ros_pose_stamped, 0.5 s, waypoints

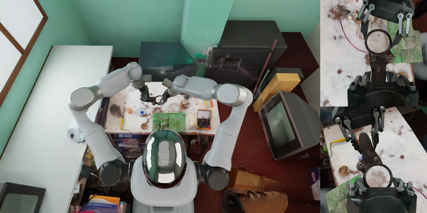R 538 34 205, 17 43 -89, 93 -37 0, 72. L 541 116 215, -1 -25 -97, -100 4 0, 38. Camera -138 6 1298, 50 2 -87, 3 -100 -1
right_pose: {position: {x: 0.5380, y: 0.0341, z: 0.2052}, orientation: {x: -0.804, y: -0.544, z: -0.198, w: 0.134}}
right_gripper: {position: 0.0717}
left_pose: {position: {x: 0.5410, y: 0.1157, z: 0.2150}, orientation: {x: 0.689, y: -0.714, z: 0.087, w: 0.089}}
left_gripper: {position: 0.0380}

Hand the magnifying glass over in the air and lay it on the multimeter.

right_pose: {position: {x: 0.5379, y: 0.0360, z: 0.2064}, orientation: {x: -0.801, y: -0.548, z: -0.201, w: 0.136}}
right_gripper: {position: 0.0560}
left_pose: {position: {x: 0.5410, y: 0.1153, z: 0.2148}, orientation: {x: 0.684, y: -0.719, z: 0.085, w: 0.089}}
left_gripper: {position: 0.0559}
